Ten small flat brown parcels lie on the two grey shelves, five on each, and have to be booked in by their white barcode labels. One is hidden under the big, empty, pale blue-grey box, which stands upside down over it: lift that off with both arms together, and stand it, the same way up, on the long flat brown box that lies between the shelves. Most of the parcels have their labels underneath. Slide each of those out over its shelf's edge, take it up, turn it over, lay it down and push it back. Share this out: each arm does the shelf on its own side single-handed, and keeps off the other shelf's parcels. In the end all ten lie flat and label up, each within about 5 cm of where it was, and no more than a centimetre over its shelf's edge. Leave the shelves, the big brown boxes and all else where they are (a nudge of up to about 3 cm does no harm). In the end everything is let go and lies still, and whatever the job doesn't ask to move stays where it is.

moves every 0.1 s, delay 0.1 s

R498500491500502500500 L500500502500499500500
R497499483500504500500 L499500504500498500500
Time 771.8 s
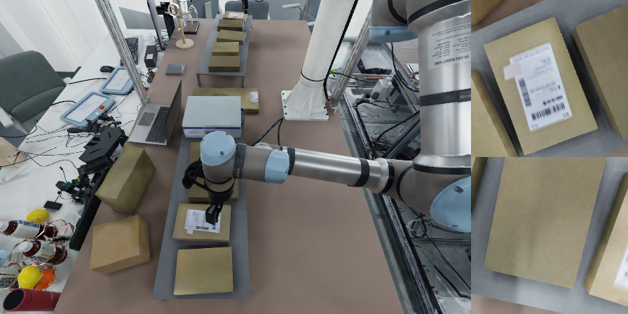C555 R520680719508600503488498599088 L489670317496600495539506592088

R492499458500508500500 L498500510501494500500
R488498437499512500500 L497500516501491499500
R484497416499517499500 L496500525501487499500
R481496401499520499500 L494500533502483499500
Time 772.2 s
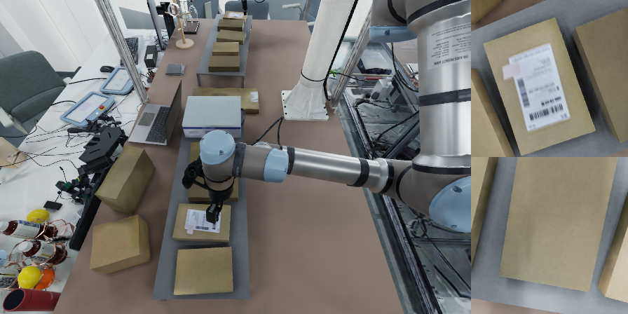C555 R518680711508600503494498600088 L489671319497600495535505593088

R480496393499522499500 L493500540502479498500
R480496388499523499500 L492500546502475498500
R480496386498523499500 L491500550502473498500
R480496385498523499500 L491500552503472498500
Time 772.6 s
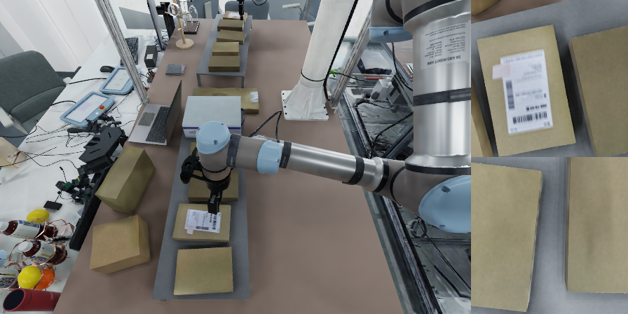C555 R513679687509600500511499599088 L488671327499600497520504598088

R480496384498523499500 L491501553503471498500
R480496384499523499500 L491501554503471498500
R480496384499523499500 L491501554503471498500
R480496384499523499500 L491500555503471498500
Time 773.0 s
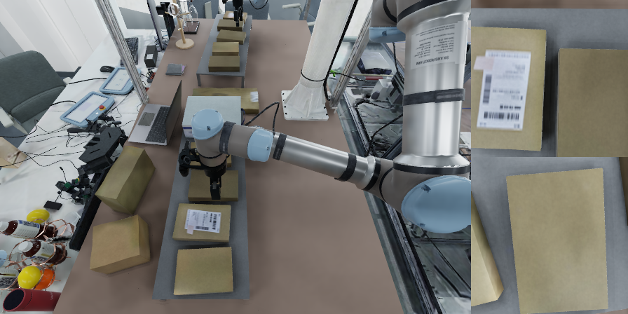C555 R508678659509600497530500595088 L486671339501600499496501600088

R479496384499523499500 L491500555503471498500
R479496384499523499500 L491500555503471498500
R479496384499524499500 L492500555503471498500
R480496384499524499500 L492501554503471497500
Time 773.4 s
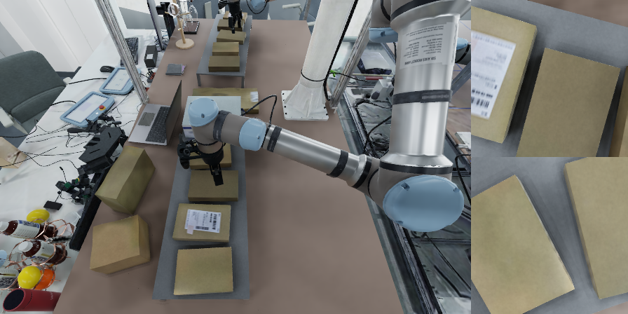C555 R503677632509599495548500588088 L484671352503600502472499596088

R480496385499524499500 L492501554503471497500
R480496385499524499500 L491501554503470497500
R480496385498523499500 L491500554503470498500
R480496385498523499500 L491500555502470498500
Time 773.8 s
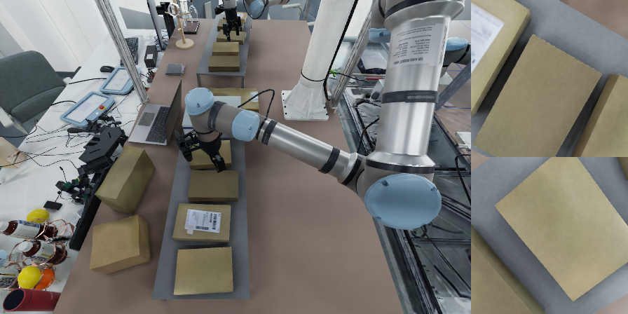C555 R497676604509599492564501577088 L482672365504600505449498586088

R479496385498523499500 L491500555502471498500
R479496385499524499500 L491500555503471498500
R479496384499524499500 L491500555503471498500
R479496384499524499500 L491500555503471498500
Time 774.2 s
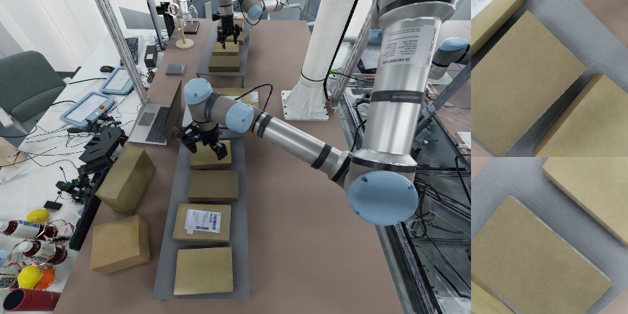C555 R492675577508599489578501563088 L480672377504600508429498571088

R479496384499524499500 L491501555503471498500
R480496384499523499500 L491501554503471498500
R479496384499523499500 L491501554503471498500
R479496384499523499500 L491501554503471498500
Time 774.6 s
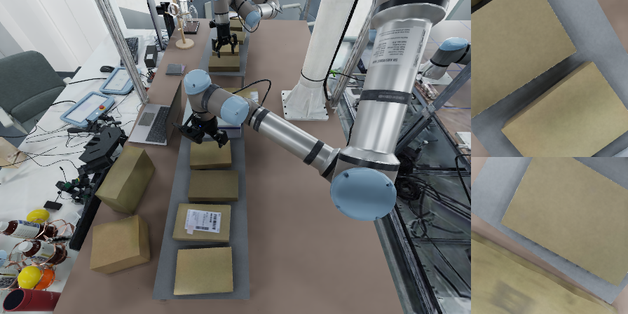C555 R487674550506599487589501546088 L477672390504599511414497552088

R479496384499523499500 L491501554503471497500
R479496384499523500500 L491501554503471497500
R480495384499523500500 L491501552503472498500
R480495384498524500500 L491501549502473498500
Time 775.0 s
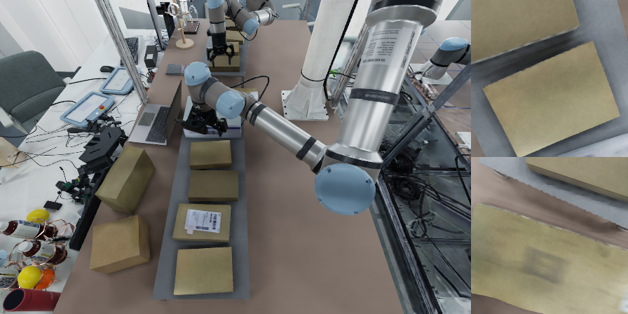C555 R481674522504599485596500528088 L475672403503599514404498530088

R480495387498523499500 L492501543502477498500
R481495391498522499500 L493501537502480498500
R484496409499518499500 L495500528502485499500
R488497427499515499500 L496500521501489499500
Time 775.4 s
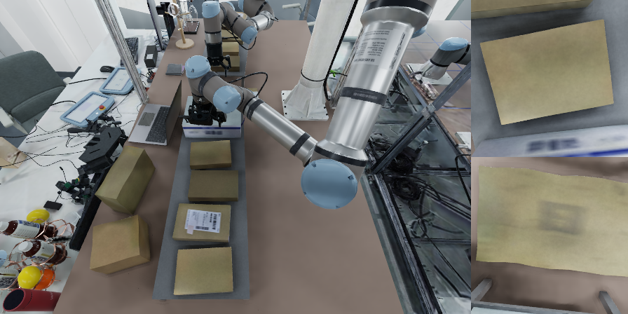C555 R476673495501599483600500509088 L474672414501599516400500510088

R492498451500510500500 L498500514501493500500
R496499470500506500500 L498500509500496500500
R498499484500503500500 L499500505
R500499492 L499500503
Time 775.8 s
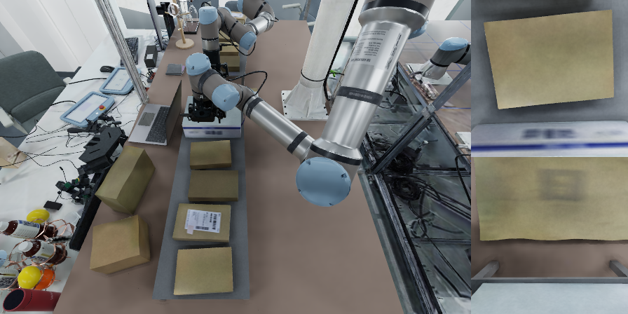C555 R474672482500599483600500499088 L473672417500598517400500502088

R500499496
R500500497
R500500498
hold
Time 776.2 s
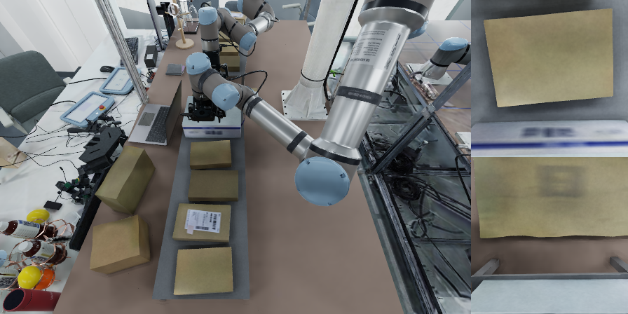C555 R474672480500599483600500499088 L473672418500599517400500502088

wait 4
R501507501 L500508500
R501515501 L500515500
R501531502 L501531500
R501546503 L501544499
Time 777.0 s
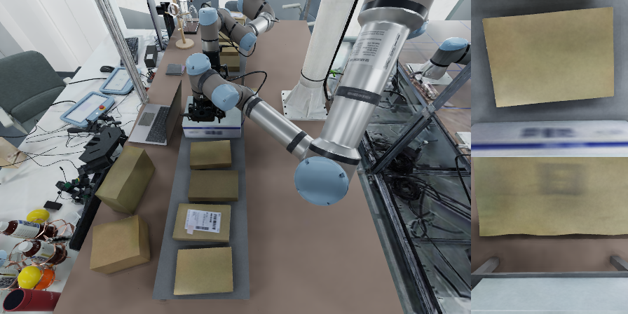C555 R474673480500598483600500499088 L473674418500599517400500502088

R501551502 L501549501
R501551500 L501550502
R501540495 L501539507
R501529491 L501527511
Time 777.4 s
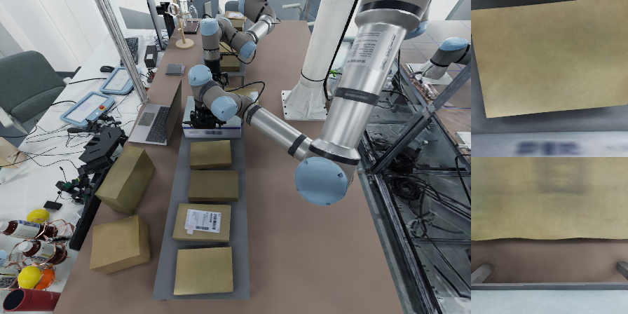C555 R474684480500598483600500499088 L473684418500599517400500502088

R501518489 L501517513
R500510487 L501509515
R500504489 L500504512
R500502492 L500502508
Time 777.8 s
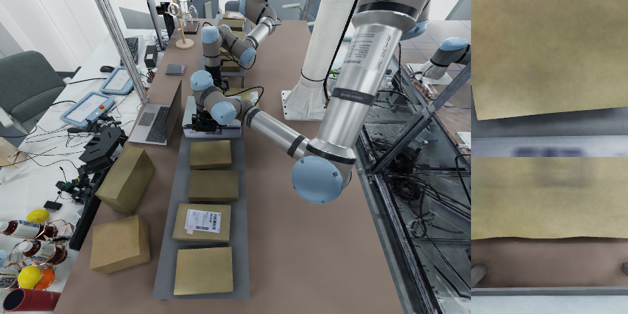C555 R474690478500599483600500499088 L473690421500599517400500502088

R501500494 L501500507
R501499494 L501499506
R502498494 L501499506
R502498494 L501499506
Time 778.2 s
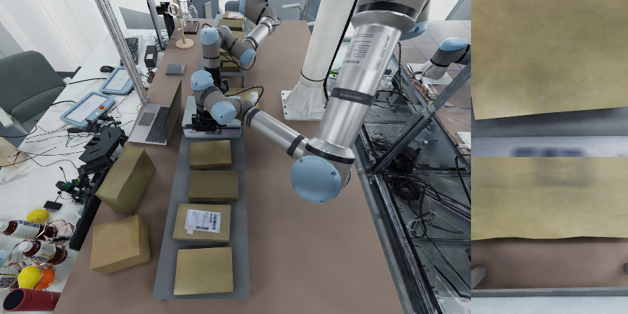C555 R474690477500599484600500498088 L473690421500599516400500501088

R502498494 L501499506
R502498494 L501499506
R502498495 L501499506
R502498495 L501499506
R502498495 L501499506
R502498495 L501499506
R502498495 L501499506
R502492495 L501493506
R502486495 L501487505
R502470495 L501470505
R502454495 L501454506
R502444499 L501445510
R503440503 L502441514
